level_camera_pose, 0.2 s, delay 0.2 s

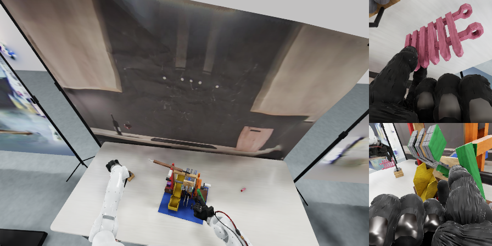R 96 1112 449, -8 -14 99, 78 -62 -2, 12, tips 1 -129 180, -6 -160 180, -4 -125 121, 9 -127 110, 20 -126 101. L -483 1170 684, 22 87 45, -90 1 43, 8, tips 9 130 181, 2 158 179, 1 125 124, 13 124 111, 23 124 101. Camera 1274, 1 71 71, 100 -1 0
R524778362492486599578438498012t500500500i500500500m500500500r500500500l500500500 L379793421522587545410501543008t500500500i500500500m500500500r500500500l500500500

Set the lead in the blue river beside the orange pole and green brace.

R531778360482486597566424502052t485517507i490485507 L388786409528587541418500557000t500501500
